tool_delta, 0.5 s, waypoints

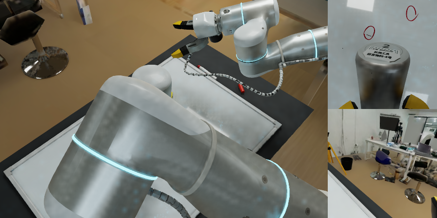R 29 781 938, -93 35 10, 5 -15 99, 134. L -61 915 444, -3 100 -6, 81 -1 -59, 51. Camera 1018, 0 79 61, 100 0 0

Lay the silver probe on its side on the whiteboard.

L412520540502460504460
